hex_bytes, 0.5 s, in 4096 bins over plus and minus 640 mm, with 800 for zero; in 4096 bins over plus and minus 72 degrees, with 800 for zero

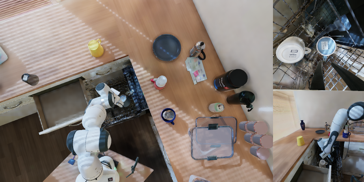R -160 1530 84, 27 91 -32, 79 -40 -47, 32. Camera 1333, 0 99 13, 100 0 0

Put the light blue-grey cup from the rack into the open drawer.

7FF7FE89C80080080094E
